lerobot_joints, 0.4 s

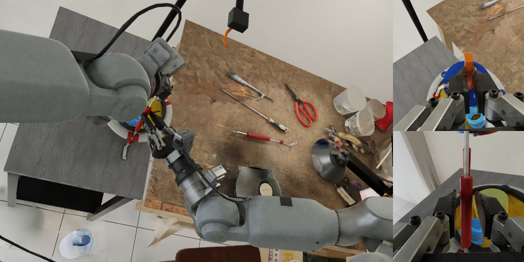R joints 12 44 -94 123 71 28 45, 452 33 164, 76 58 -28, 55 -81 -19, 23. L joints -49 -40 88 -122 -117 20 -32, 510 35 253, 57 -41 -71, -59 -81 0, 6. Camera 82 235 926, 40 -37 -84, 11 -89 44
{"right_j1.pos": 11.8, "right_j2.pos": 43.6, "right_j3.pos": -94.0, "right_j4.pos": 122.6, "right_j5.pos": 71.4, "right_j6.pos": 28.2, "right_j7.pos": 44.5, "right_grip.pos": 23, "left_j1.pos": -49.3, "left_j2.pos": -39.6, "left_j3.pos": 88.2, "left_j4.pos": -122.3, "left_j5.pos": -117.2, "left_j6.pos": 20.0, "left_j7.pos": -31.7, "left_grip.pos": 6}

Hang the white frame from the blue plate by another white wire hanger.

{"right_j1.pos": 12.0, "right_j2.pos": 40.8, "right_j3.pos": -95.4, "right_j4.pos": 125.4, "right_j5.pos": 69.3, "right_j6.pos": 28.2, "right_j7.pos": 45.0, "right_grip.pos": 24, "left_j1.pos": -49.3, "left_j2.pos": -39.6, "left_j3.pos": 88.2, "left_j4.pos": -122.3, "left_j5.pos": -117.2, "left_j6.pos": 20.0, "left_j7.pos": -31.7, "left_grip.pos": 0}
